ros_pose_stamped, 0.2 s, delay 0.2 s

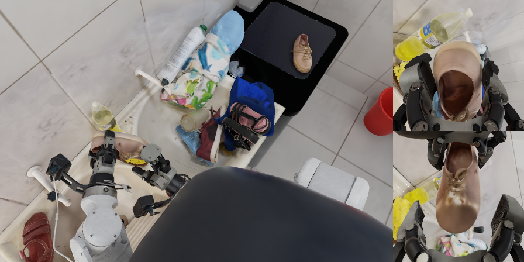R 420 -105 199, 97 4 22, -18 -47 87, 102. L 511 -84 234, 68 -69 -23, -26 -53 81, 66. Camera 152 -14 892, 24 -34 -91, -81 -58 0
right_pose: {position: {x: 0.4198, y: -0.1055, z: 0.1990}, orientation: {x: 0.525, y: 0.336, z: 0.676, w: 0.392}}
right_gripper: {position: 0.1021}
left_pose: {position: {x: 0.5105, y: -0.0842, z: 0.2343}, orientation: {x: 0.781, y: 0.073, z: 0.393, w: 0.479}}
left_gripper: {position: 0.0663}

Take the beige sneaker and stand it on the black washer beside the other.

right_pose: {position: {x: 0.4397, y: -0.1058, z: 0.2029}, orientation: {x: 0.530, y: 0.331, z: 0.676, w: 0.391}}
right_gripper: {position: 0.1031}
left_gripper: {position: 0.0250}
